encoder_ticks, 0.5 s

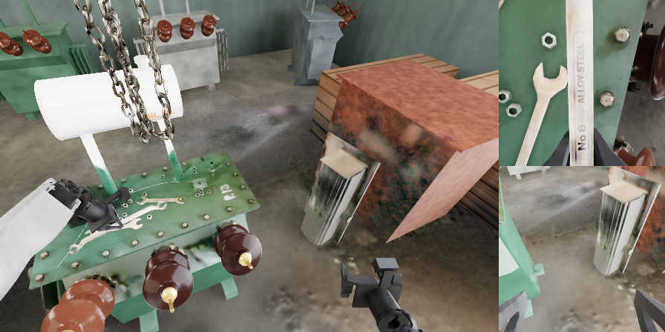R joints 32 -2 -2 125 -4 -26 1, 440 -235 140, 92 2 -39, 1 -100 -2, 89. L joints 22 55 -27 -74 -2 31 66, 601 475 89, 19 -28 -94, -81 -58 1, 17. Torso joints -275. Base. Camera 158 59 775, 72 -1 -69, 0 -100 1
2407,2020,2024,3470,2006,1747,2061,89,2302,2671,1736,1202,2027,2406,2804,17,-275,0,0,2048

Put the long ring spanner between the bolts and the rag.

2407,2020,2024,3470,2006,1747,2061,89,2258,2689,1796,1201,2072,2446,2764,0,-275,0,0,2048
